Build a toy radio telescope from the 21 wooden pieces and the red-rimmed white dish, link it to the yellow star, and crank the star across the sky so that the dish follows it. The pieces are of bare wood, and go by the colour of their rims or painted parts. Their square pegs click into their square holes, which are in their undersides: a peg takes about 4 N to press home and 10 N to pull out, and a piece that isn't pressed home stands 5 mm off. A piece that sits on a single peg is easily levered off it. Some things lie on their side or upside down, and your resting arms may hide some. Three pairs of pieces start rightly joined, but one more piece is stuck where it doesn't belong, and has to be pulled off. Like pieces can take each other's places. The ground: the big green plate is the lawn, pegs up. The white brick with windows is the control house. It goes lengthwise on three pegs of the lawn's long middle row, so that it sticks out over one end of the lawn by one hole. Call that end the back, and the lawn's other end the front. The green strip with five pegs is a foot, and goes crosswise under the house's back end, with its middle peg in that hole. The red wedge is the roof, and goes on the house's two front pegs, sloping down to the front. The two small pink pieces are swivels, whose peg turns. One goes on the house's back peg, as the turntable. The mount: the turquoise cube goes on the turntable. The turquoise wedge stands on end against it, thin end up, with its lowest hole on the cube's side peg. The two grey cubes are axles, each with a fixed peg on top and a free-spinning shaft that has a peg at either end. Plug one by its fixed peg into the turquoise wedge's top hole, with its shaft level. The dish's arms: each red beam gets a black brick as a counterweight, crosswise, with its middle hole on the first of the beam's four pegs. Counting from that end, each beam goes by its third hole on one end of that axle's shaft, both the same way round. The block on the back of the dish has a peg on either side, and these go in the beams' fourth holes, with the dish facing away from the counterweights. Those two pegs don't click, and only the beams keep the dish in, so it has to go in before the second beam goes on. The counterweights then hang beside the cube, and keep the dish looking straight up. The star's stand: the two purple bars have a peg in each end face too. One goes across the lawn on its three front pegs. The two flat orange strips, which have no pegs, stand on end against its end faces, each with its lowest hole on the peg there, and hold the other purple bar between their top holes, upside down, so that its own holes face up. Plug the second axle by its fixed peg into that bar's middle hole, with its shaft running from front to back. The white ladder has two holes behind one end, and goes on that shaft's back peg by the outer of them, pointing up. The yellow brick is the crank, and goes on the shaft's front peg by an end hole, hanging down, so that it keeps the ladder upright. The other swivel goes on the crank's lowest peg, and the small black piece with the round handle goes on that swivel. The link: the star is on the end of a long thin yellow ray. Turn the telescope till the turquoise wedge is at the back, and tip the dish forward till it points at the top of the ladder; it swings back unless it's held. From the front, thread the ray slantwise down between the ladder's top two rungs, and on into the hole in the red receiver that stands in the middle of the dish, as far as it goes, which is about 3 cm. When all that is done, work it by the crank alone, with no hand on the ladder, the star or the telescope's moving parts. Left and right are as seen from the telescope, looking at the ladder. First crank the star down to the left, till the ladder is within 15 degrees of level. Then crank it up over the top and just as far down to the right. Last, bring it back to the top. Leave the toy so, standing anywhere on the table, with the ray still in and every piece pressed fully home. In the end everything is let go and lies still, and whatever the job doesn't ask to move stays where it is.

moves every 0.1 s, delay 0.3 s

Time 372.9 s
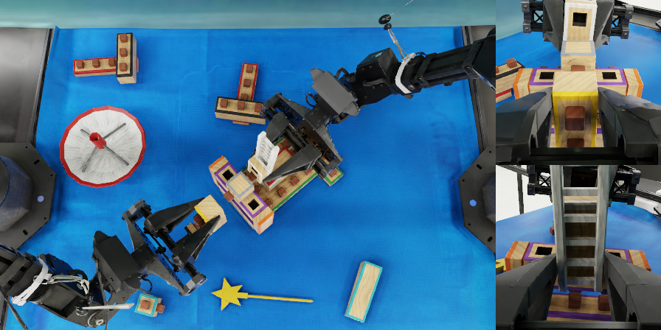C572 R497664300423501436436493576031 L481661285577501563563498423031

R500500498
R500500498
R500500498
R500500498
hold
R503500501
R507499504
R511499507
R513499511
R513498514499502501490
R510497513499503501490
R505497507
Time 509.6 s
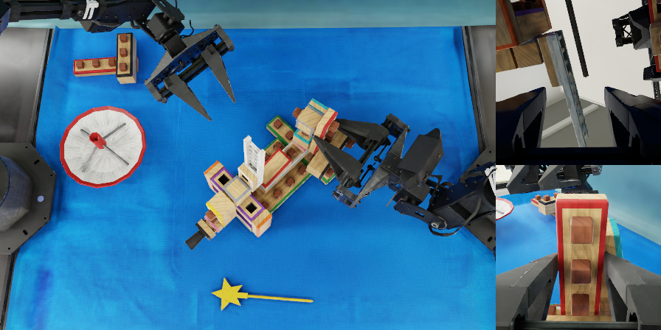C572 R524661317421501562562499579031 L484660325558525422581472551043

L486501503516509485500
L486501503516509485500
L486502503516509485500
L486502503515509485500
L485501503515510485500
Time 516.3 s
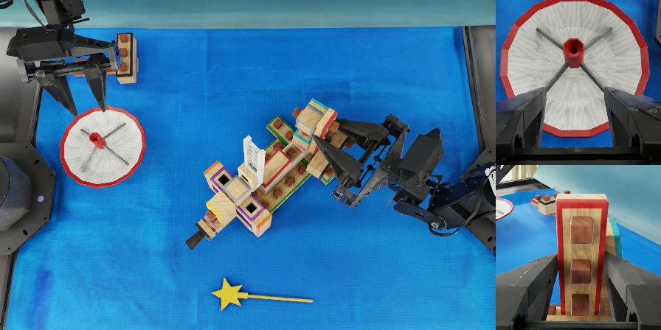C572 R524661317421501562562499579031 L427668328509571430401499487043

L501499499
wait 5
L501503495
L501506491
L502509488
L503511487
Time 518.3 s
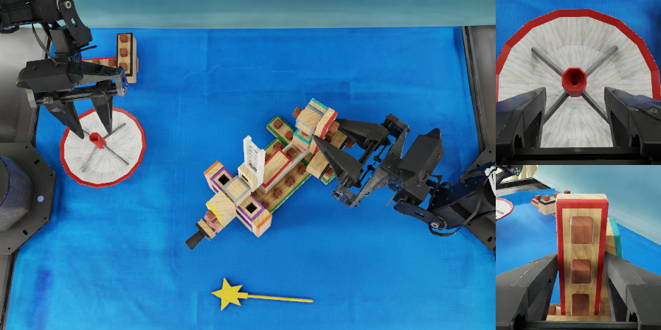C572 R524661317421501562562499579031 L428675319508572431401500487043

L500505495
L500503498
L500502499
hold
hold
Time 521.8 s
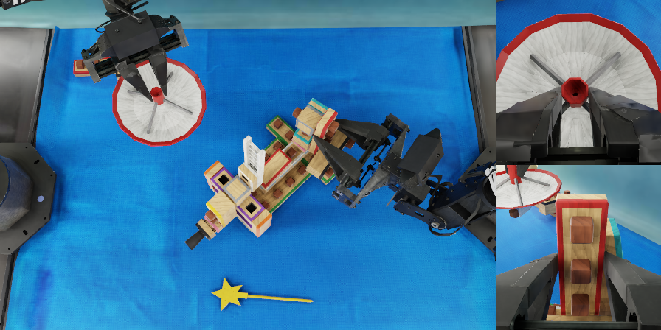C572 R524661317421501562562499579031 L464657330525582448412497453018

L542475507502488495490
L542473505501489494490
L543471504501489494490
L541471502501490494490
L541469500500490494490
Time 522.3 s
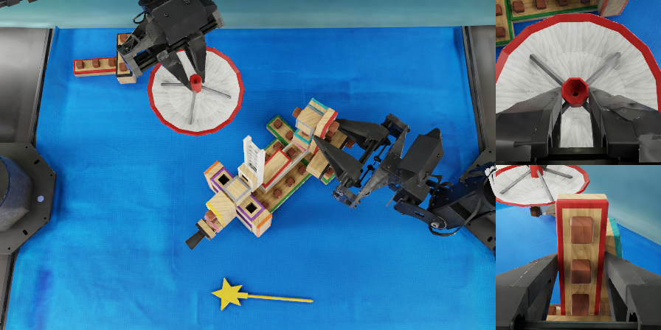C572 R524661317421501562562499579031 L479652332533582453420498441018

L541468498499489493490
L534471499499491493490
L535468497499491493490
L539465496498489493490
L537465493498491492490
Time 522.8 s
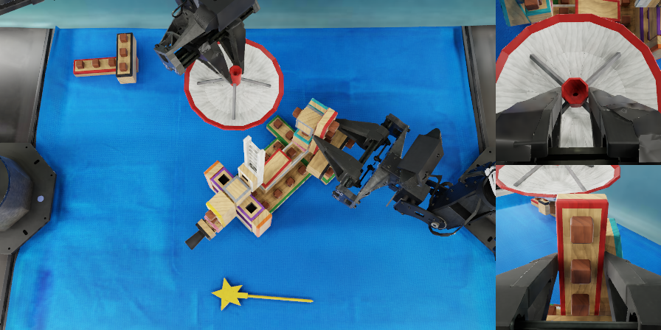C572 R524661317421501562562499579031 L494645330542579456429499430018

L530470492498494493490
L523473495499495494490
L519475498500495494490
L513477500501496494490
L512481499501497495490
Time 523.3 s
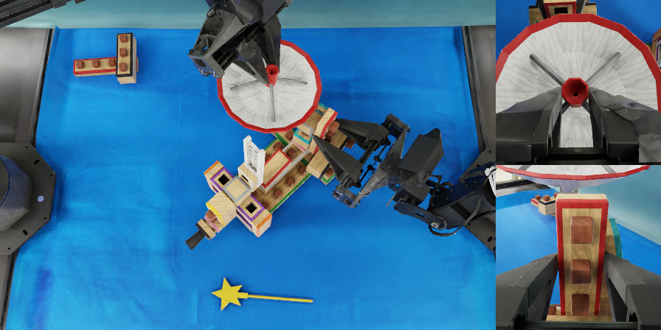C572 R524661317421501562562499579031 L507638326549575457437497423018

L511482499501498495490
L512482498501498495490
L512482498501498495490
L512482497501498495490
L511482499502498496490
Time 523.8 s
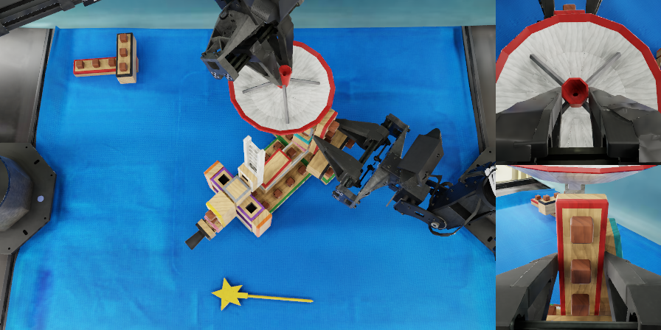C572 R524661317421501562562499579031 L510637325551575457438497422018

L508482499502499495490
L506482501502499495490
L504482503501498495490
L504482503501498495490
L504482503501498495490
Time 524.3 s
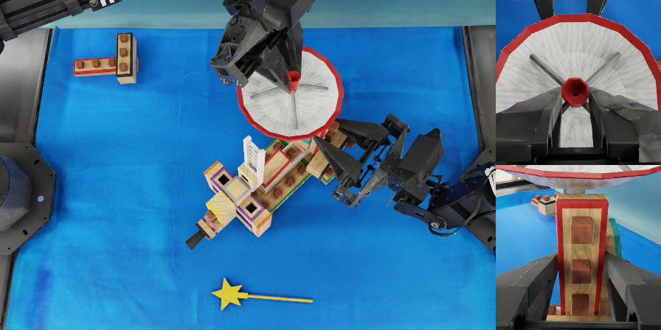C572 R524661317421501562562499579031 L512637323551575457438497422018

L504482503501498495490
L503484503502499496490
L501487502501499497490
L500490501
L499493501
L499494501
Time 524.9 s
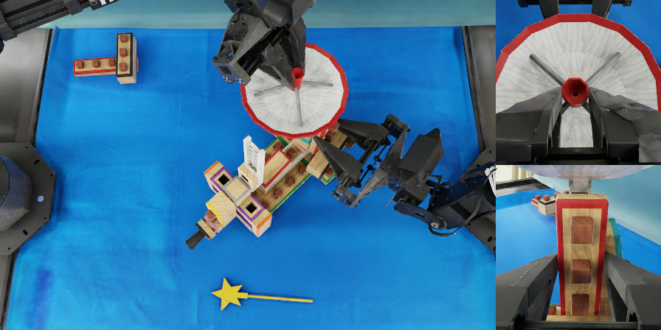C572 R524661317421501562562499579031 L513635323553574458439500421018

L499496501
hold
hold
hold
hold
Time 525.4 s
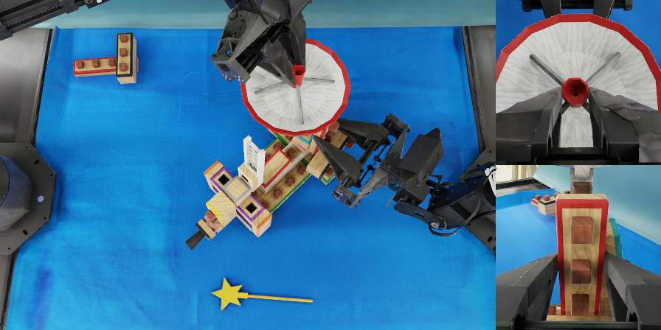C572 R524661317421501562562499579031 L513633323554573459439501421018

hold
L502503497
L504504495
L506505493499500499490
L506506492
L507507491
L507508490
L505509492
L505508494
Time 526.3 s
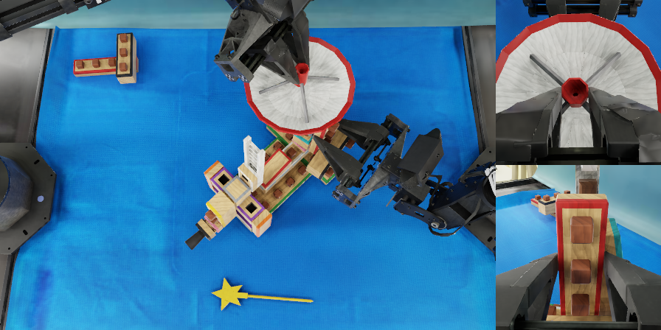C572 R524661317421501562562499579031 L515632323557572459440502420018

L504510496
L504509497
L504510497
L503510497
L503511498
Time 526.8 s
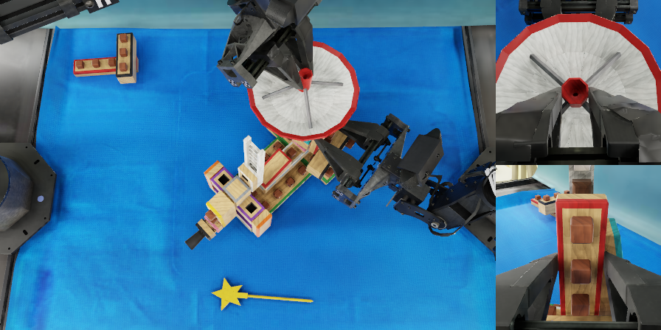C572 R524661317421501562562499579031 L516631321557571459440502420018

L503511498
L502510498
L502506499
L501503499
L500502500
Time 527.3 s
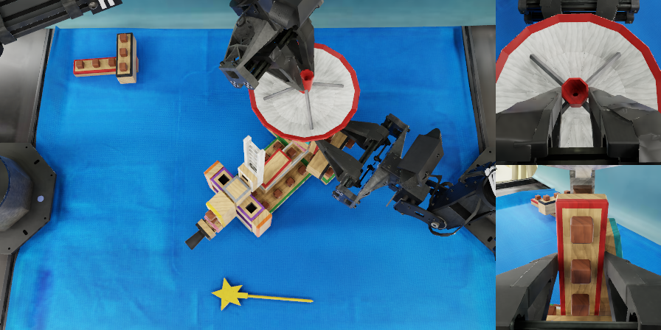C572 R524661317421501562562499579031 L516633321556572458440501420018

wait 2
L500500499
L500500498500501500490
L500500497
L501499498
L501499497
L502500498
L502500498
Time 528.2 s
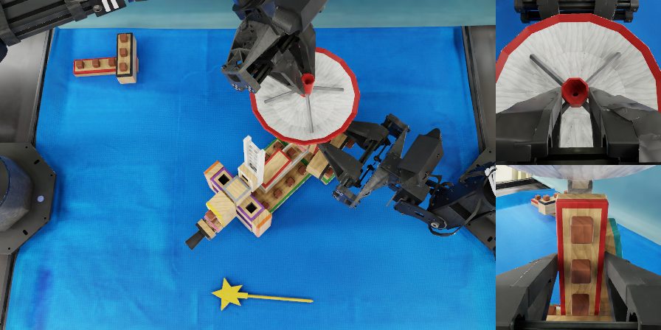C572 R524661317421501562562499579031 L517634320555572458439501421018

L501500498
L501500499
hold
L501499499
L502499499
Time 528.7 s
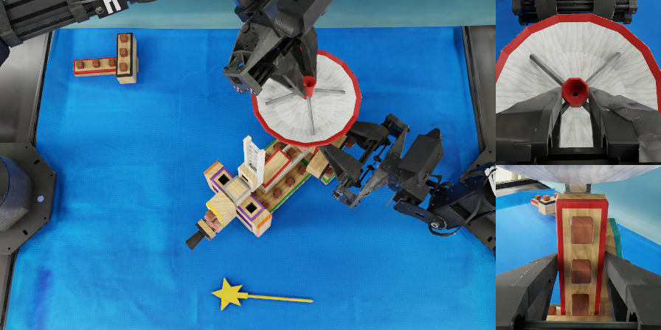C572 R524661317421501562562499579031 L517634319555572458439501421018

L502499498
L502500499
L501500499
L501500499
L502500499
L502500498
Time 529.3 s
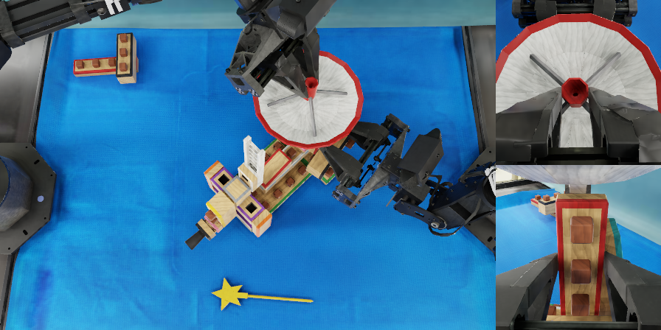C572 R524661317421501562562499579031 L518634319555572458439501421018

L502499499
hold
hold
hold
hold
L501500498
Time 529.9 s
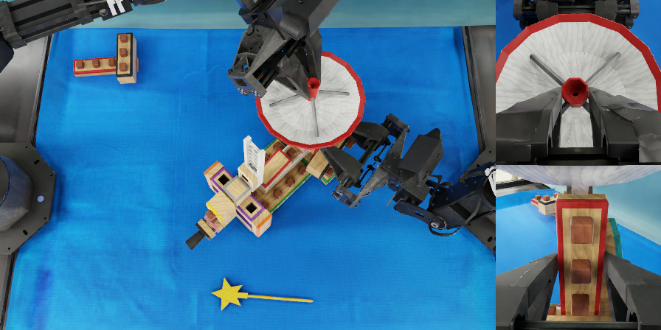C572 R524661317421501562562499579031 L519634319555572458439501421018

L502500496
L504499495
L504499494
L505498492
L505498493499501499490
L503498494
L502499494
L501499495
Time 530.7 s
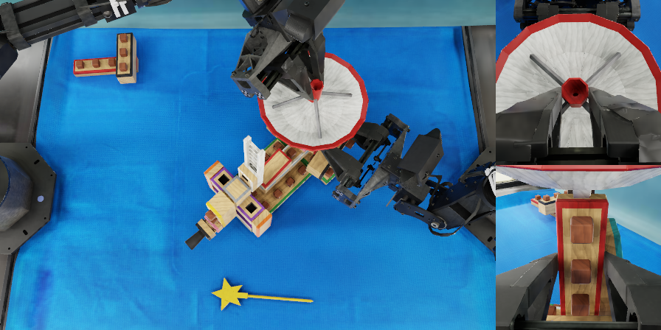C572 R524661317421501562562499579031 L520634318555572458439501421018

L501499495
L501499495
L501499495
L501498495
L501498495
L501498495
L500499496
L500499496
L500500500
L500500500
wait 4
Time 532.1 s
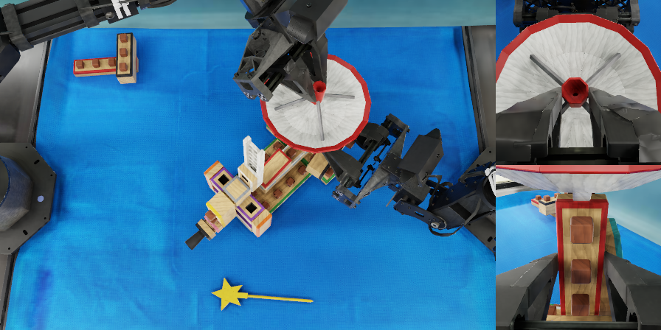C572 R524660317421501562562499579031 L520634317555572458439501421018

L500501500500500501514
L500500500500500500514
L500500501501500500511
L499502510
L498502511
L499502509
L499501508
L497499508
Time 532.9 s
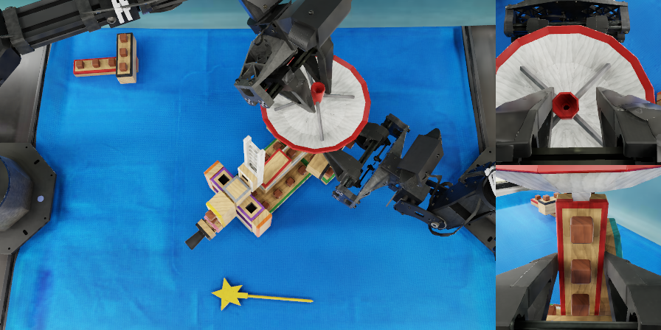C572 R524661317421501562562499579031 L521634315555571456437500422030

L496497506
L494493506
L492491506
L490485507
L488480508
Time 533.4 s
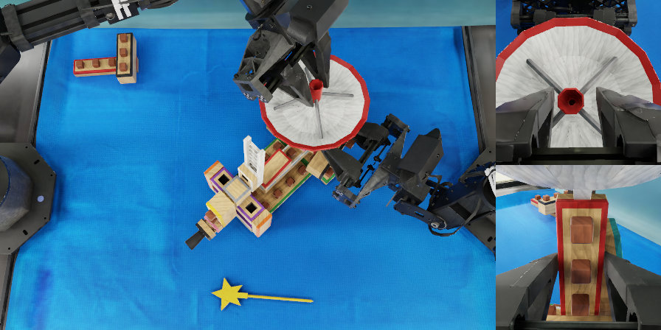C572 R524661317421501562562499579031 L520634317554572457438500421030

L485475510
L483472511
L480476513498492502500
L477481514495485505500
L474488514494482508500
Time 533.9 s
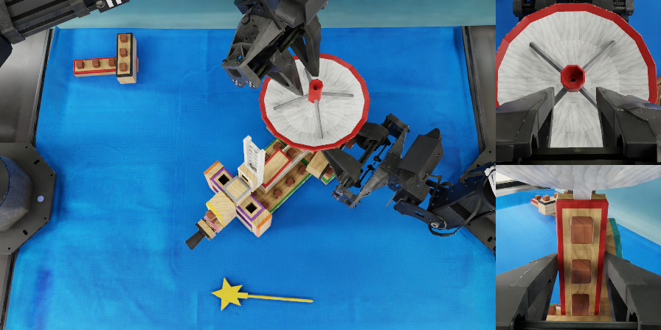C572 R524661317421501562562499579031 L515629322554572457439499421030

L473493514493481509500
L472496513493481509525
L471497512493481509525
L472497511493481508514
L472498510493480508500
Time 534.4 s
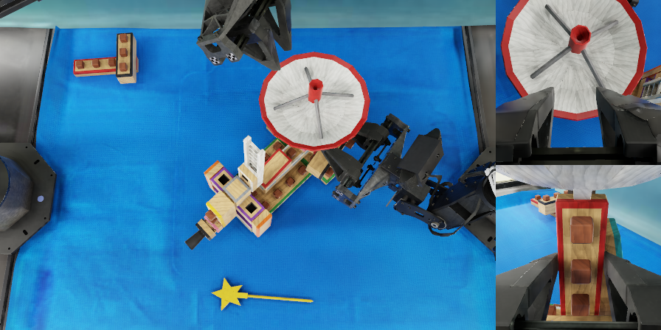C572 R524661317421501562562499579031 L505624328556575465465484408047

L471500510493480508500
L471500510493480507500
L471502509493480507500
L471503509493480507500
L470504508493480507500
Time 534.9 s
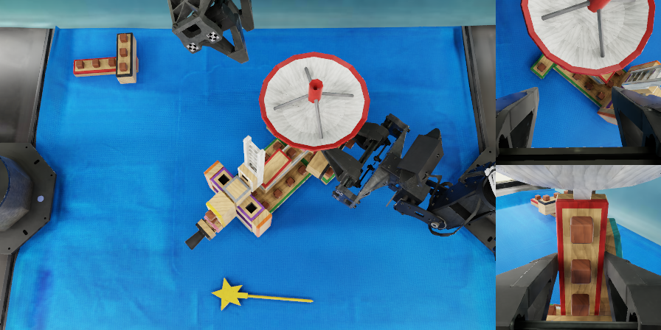C572 R524661317421501562562499579031 L494623333557578474497471404054

L470505508493480507500
L470506507493480506500
L470507506492480506500
L470508506492479506500
L470509506493479506500
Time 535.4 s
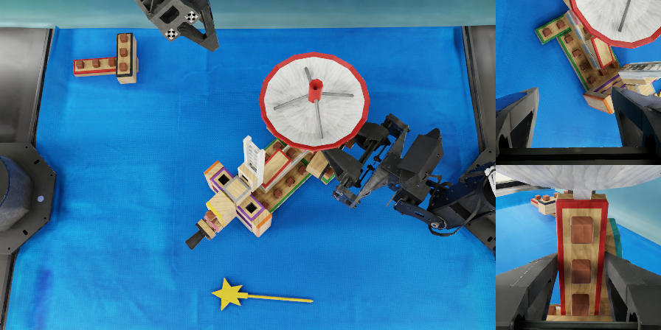C572 R524661317421501562562499579031 L483623337556581482526462411054

L471510506493479506500
L471511505493480506500
L471512504493479505500
L470513503493479505500
L471514504493479505500
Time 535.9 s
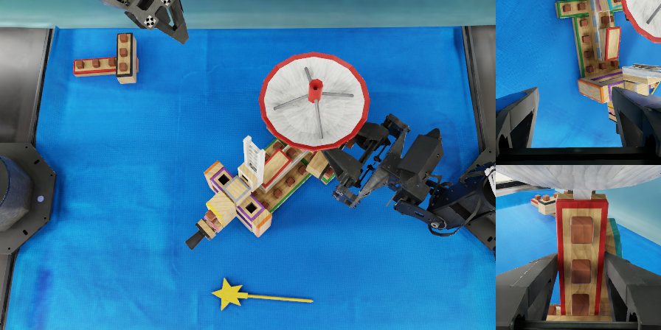C572 R524661317421501562562499579031 L471624339555583491556456430054

L472516505492479505500
L474518506492479505500
L476519507492479506500
L478521507492480506500
L480523509492480506500
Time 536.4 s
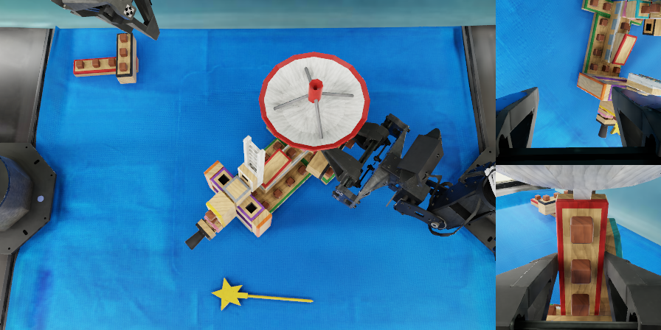C572 R524661317421501562562499579031 L460627341553585500577452458054

L482525511491480506500
L484526513491480507500
L485527514491480507500
L486529514490480508500
L486531515490480508500
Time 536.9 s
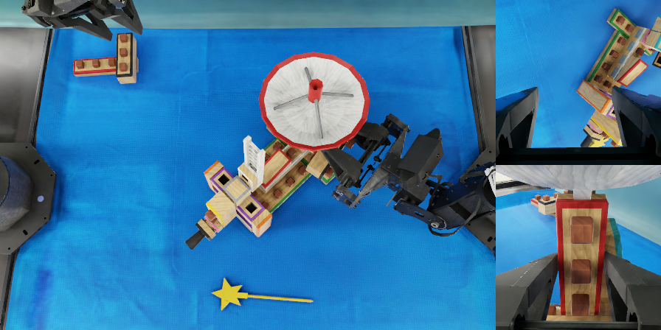C572 R524661317421501562562499579031 L452632345548588506588453491054

L486532515490480508500
L486532515490480508500
L485532514490480508500
L484532513491480508500
L483532513491480509500
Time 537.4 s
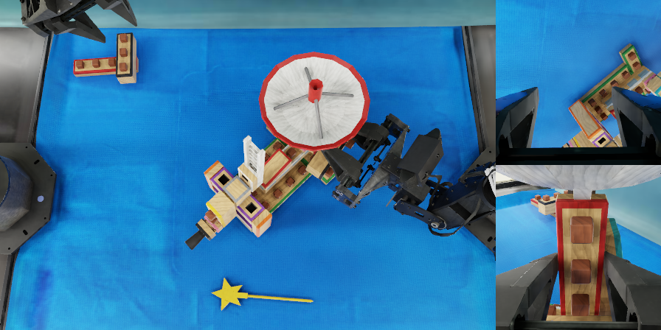C572 R524661317421501562562499579031 L447640352540591508588460525054

L483531512491480508500
L482531511491479508500
L481531510492479508500
L481531510492480508500
L480531509492480508500
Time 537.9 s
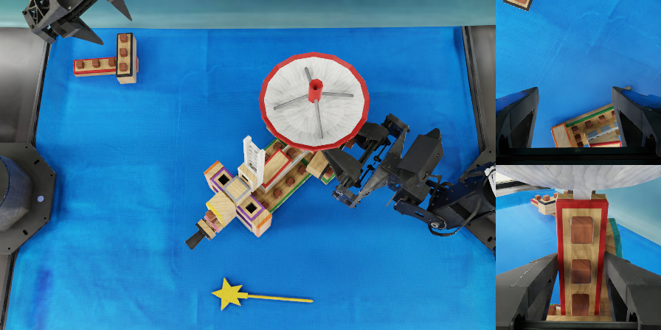C572 R524661317421501562562499579031 L441649358531595508577470557054

L480530508492479508500
L479530507492479509500
L478531506492479509500
L478530505492479508500
L477529505493479508500
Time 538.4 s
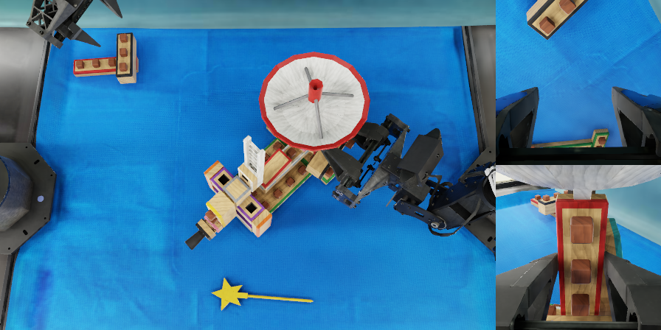C572 R524661317421501562562499579031 L435657363521597508555481581054

L476529503493480508500
L476530503493480508500
L476530502493479508500
L476529501494479509500
L478529499494482508500
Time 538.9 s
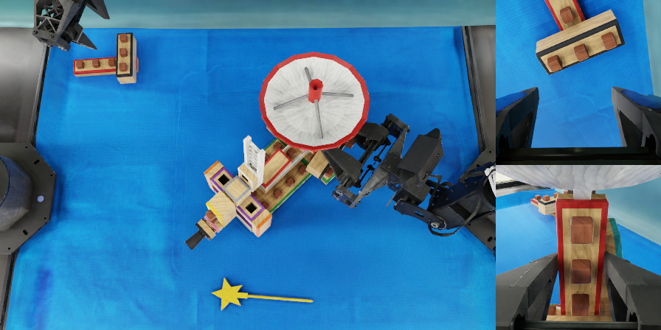C572 R524661317421501562562499579031 L427665366512599506526491596054

L481528497495486507500
L483525497495489506500
L486521496496493506500
L490519495496496505500
L492519494496499504500
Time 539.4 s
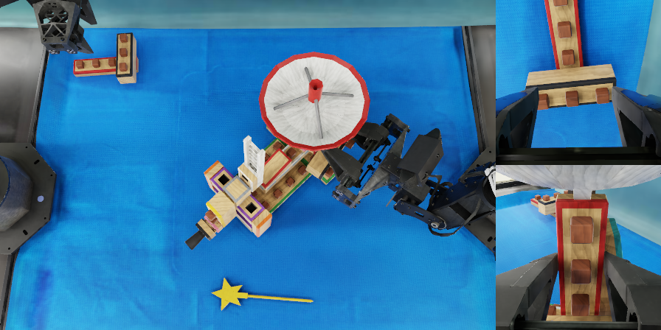C572 R524661317421501562562499579031 L421673368505600504499496600054

L492519493496500503500
L492519493497500503500
L493519493497500503500
L493518492496500504500
L494514492496500504500
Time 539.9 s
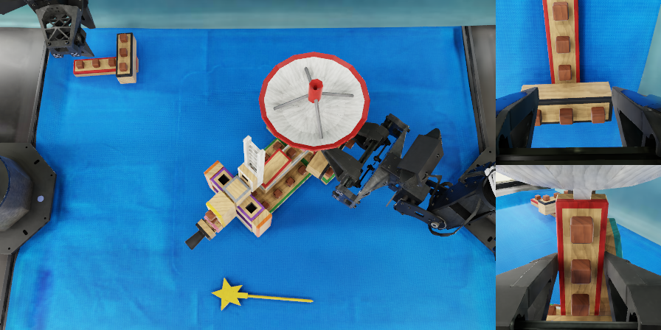C572 R524661317421501562562499579031 L420677369503600504495496600054

L494512492497501503500
L494511492497501503500
L494511492497501503500
L494510492496501503500
L494510492496501503500
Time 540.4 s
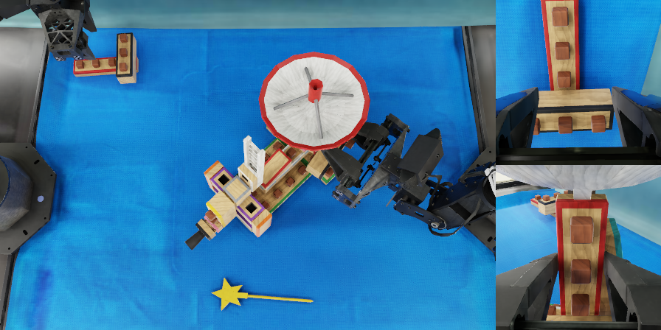C572 R524661317421501562562499579031 L420679369503600504495496600054

L495507494497501503500
L497505496
L498502498
L500501499
L500501499
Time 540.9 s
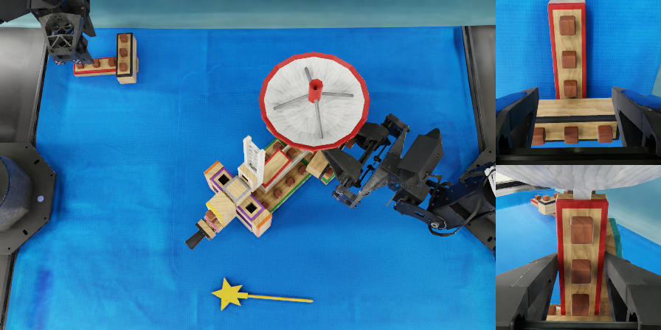C572 R524661317421501562562499579031 L418681367500600501495499600054

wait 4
L501505499
L501510499
L502515499
L502517498
L502517498
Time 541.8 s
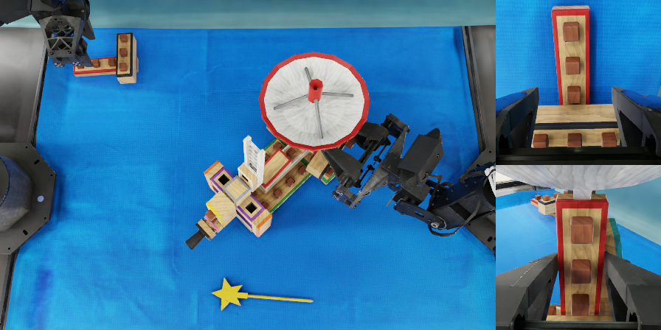C572 R524661317421501562562499579031 L418683367500600501496499600054

L502515499
L501509499
L501508500
L501508500
L500508500
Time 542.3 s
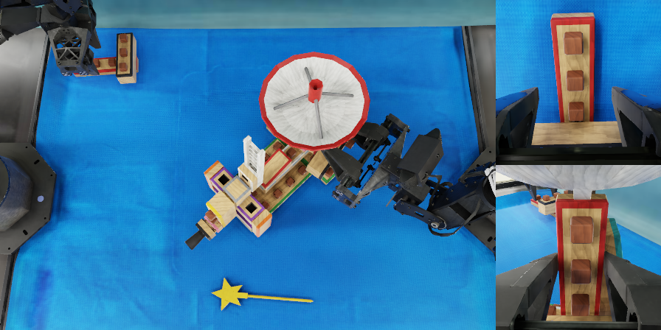C572 R524661317421501562562499579031 L418689366500600501496499600054

L500507500
L500507500
L500506500
L500506500
L500504499
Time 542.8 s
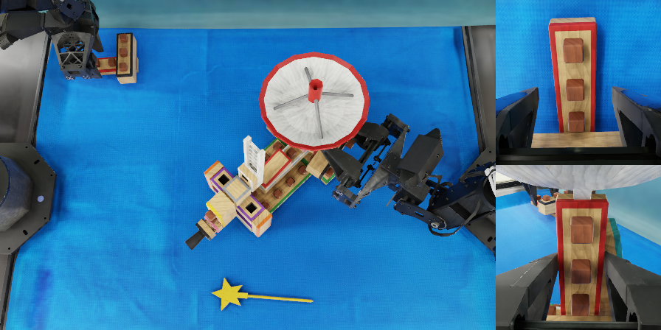C572 R524661317421501562562499579031 L418693366500600501496499600054

L500503500
L501502500
hold
L500500499500499500460
L500500499500499499460
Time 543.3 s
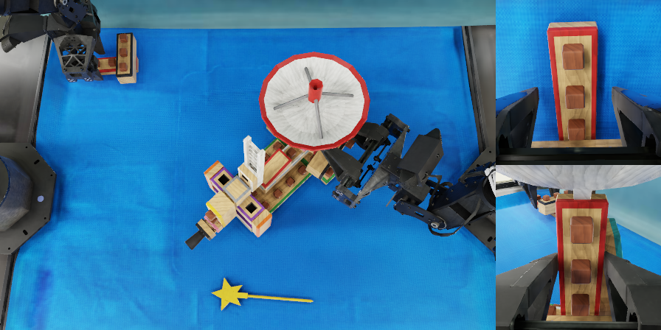C572 R524661317421501562562499579031 L418694366500600501496499600054

L501500500501500499460
L500499500500500500470
L501500500500500500470
L500500500500500500470
hold
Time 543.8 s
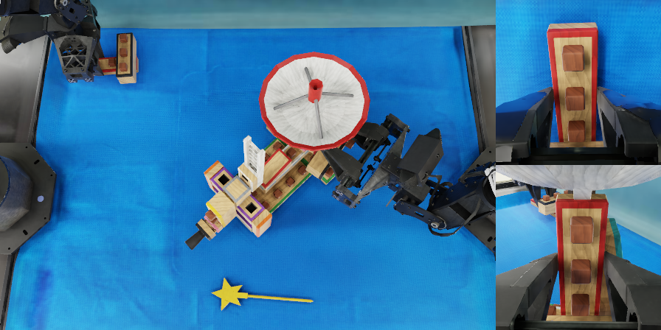C572 R524661317421501562562499579031 L418695366500600501496499600031

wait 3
L500495500
L501490500
L501480500
L503469502
L508456504503500498490
L513448504503499498490
L519440499
L521436496
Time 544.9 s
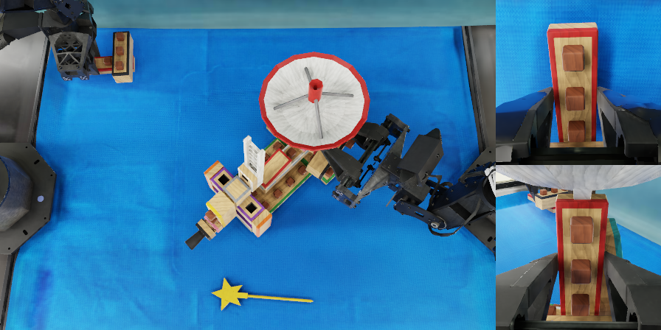C572 R524661317421501562562499579031 L418687365499600499496501600031

L520432491
L518431487
L514430482
L511430479
L506431475
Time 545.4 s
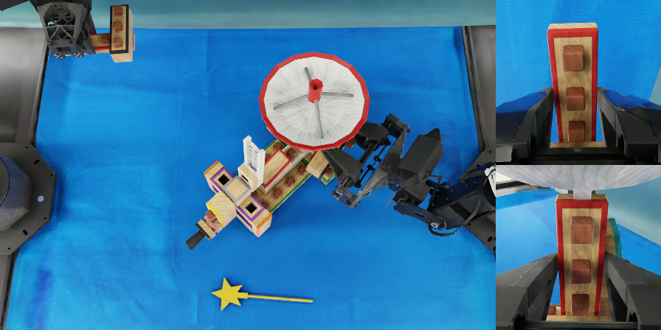C572 R524661317421501562562499579031 L425663361499600499495501600031

L503432471
L499434469502501498490
L496435467503501498490
L502451481509503498490
L509466495514504498490
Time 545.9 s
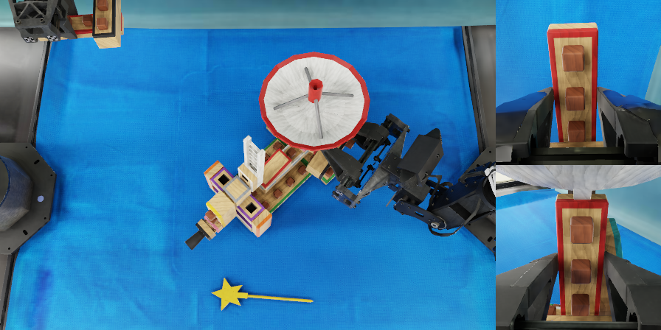C572 R524661317421501562562499579031 L427635349499600500495500600031

L517490513516506499490
L520505524515507499490
L520514528514506499490
L520521528512507500490
L522524527512509501490
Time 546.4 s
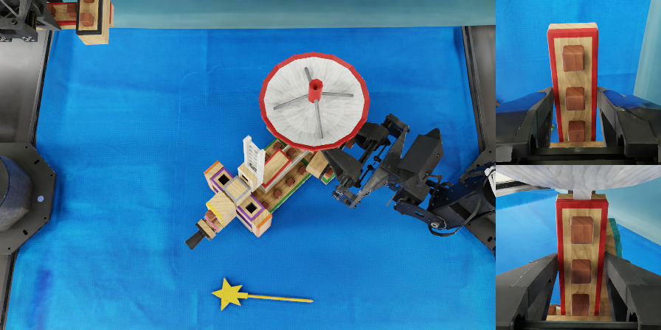C572 R524661317421501562562499579031 L432625348502598519503481598031

L521524526511509501490
L522525524511510501490
L523526524512512501490
L522524521511512501490
L523524519511514501490
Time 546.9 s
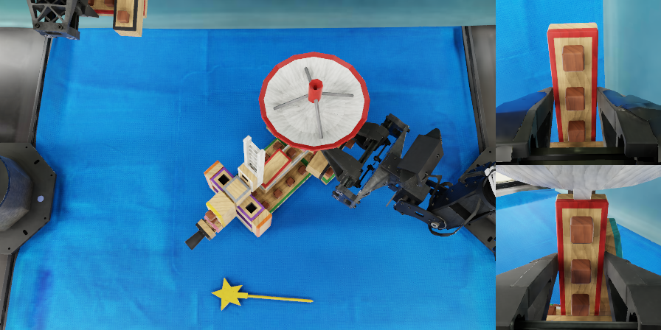C572 R524661317421501562562499579031 L440634358505594533513466593031

L525525518512515501490
L521521514510513501490
L522522510509514501490
L525524510510517501490
L520518508508514501490
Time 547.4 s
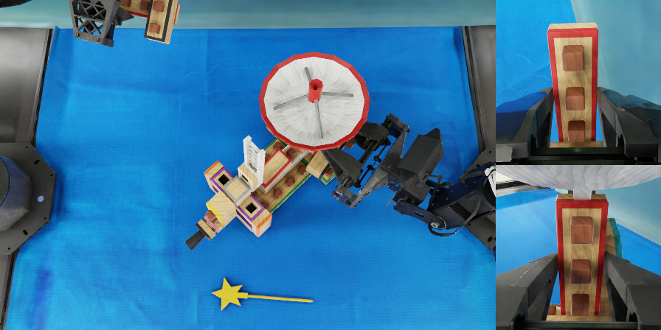C572 R524661317421501562562499579031 L451646366513587547531452582031

L522519504508516500490
L526521503509518500490
L530525499509521499490
L531524496509523499490
L530521495509524499490
